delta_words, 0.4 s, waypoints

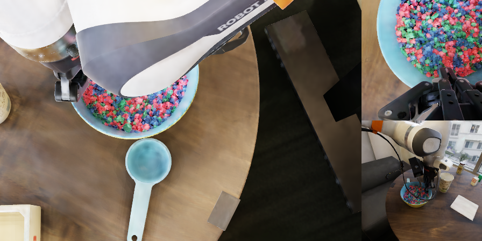R -121 746 215, 8 100 1, -9 1 -100, 5. Camera 816, 0 98 19, 100 0 0

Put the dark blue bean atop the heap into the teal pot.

R right 5 up 65 near 4 tipaway 2 ccw 20 tipright 3 close 5
